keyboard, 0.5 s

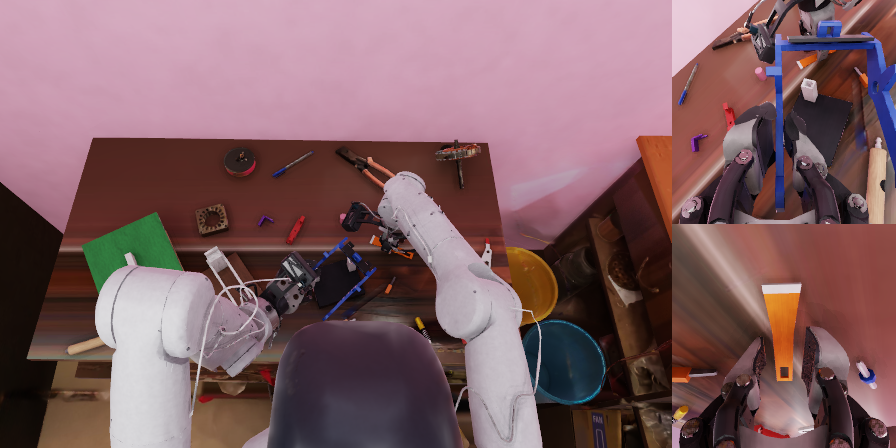R 155 1099 487, -1 100 0, 43 0 90, 32. L -38 948 359, 59 35 73, 69 26 -68, 6. Camera 1111, 1 90 45, 100 -1 0

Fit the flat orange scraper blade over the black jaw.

R> x32 L> x6
